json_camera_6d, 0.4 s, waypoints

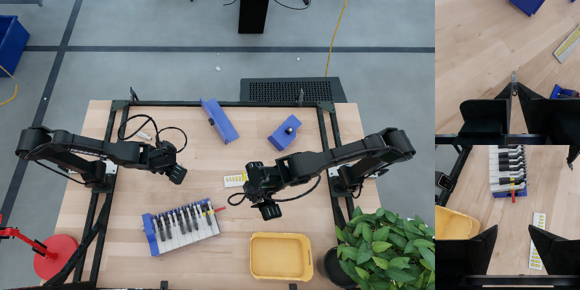R 113 176 879, -45 49 74, -27 -87 42, 54. L -162 86 1004, 43 18 89, 78 43 -46, 9. Camera 1013, -2 -42 -91
{"right": {"position": [0.113, 0.176, 0.879], "rotation": [-0.852, 0.013, -0.523, -0.268, -0.869, 0.416], "gripper": 0.054}, "left": {"position": [-0.162, 0.086, 1.004], "rotation": [0.463, -0.886, -0.042, 0.778, 0.428, -0.460], "gripper": 0.009}}

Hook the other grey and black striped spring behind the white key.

{"right": {"position": [0.113, 0.176, 0.880], "rotation": [-0.853, 0.013, -0.522, -0.268, -0.869, 0.416], "gripper": 0.055}, "left": {"position": [-0.117, 0.133, 0.998], "rotation": [0.312, -0.832, 0.459, 0.885, 0.078, -0.460], "gripper": 0.000}}
